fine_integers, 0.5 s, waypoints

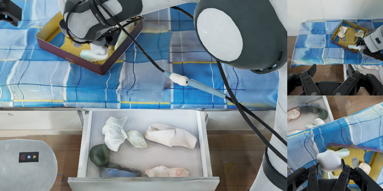R 492 144 129, 15 7 -99, 32 94 11, 57. L 347 338 344, 48 0 -88, 0 -100 0, 89. Camera -199 -3 851, 57 1 -82, 2 -100 0
49231,14439,12863,5005,29555,1396,5688,34687,33790,34378,30410,-23,7833,8871

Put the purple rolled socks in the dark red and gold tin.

58352,16412,11892,6642,29250,1188,1739,34688,33792,34379,30409,-22,7835,8871
